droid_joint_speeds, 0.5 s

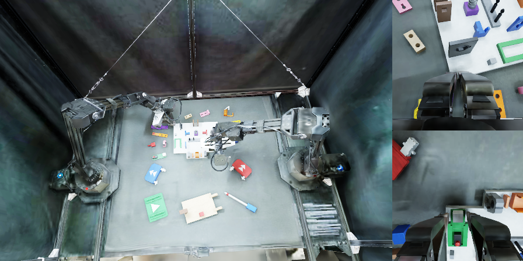R joints -17 17 16 1 56 -107, 115 -89 30, 0 0 -100, -1 100 0, 26. L joints 55 24 19 -53 51 103, 265 114 24, -26 -60 -75, -95 27 11, 0. Camera -269 8 1036, 44 -1 -90, -5 -100 -2

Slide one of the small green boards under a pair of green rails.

[-0.09, -0.12, -0.11, 0.01, 0.22, 0.27, 0.39, 0.06, -0.14, -0.05, 0.25, 0.18, -0.22, 1.00]
